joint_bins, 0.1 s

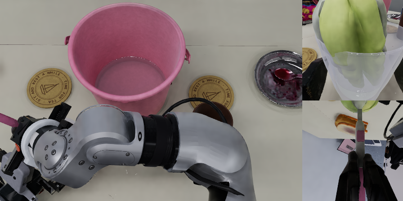R joints -96 -17 53 -5 -71 -59 48, 259 146 203, 45 64 -63, -89 41 -21, 2. L joints 13 29 -3 -19 -23 0 -29, 270 113 73, 80 -59 -10, -59 -81 1, 75. Camera 82 -59 693, 42 2 -91, 4 -100 0

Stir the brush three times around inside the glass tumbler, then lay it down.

130 121 125 139 119 126 102 0 128 128 128 128 128 128 128 106
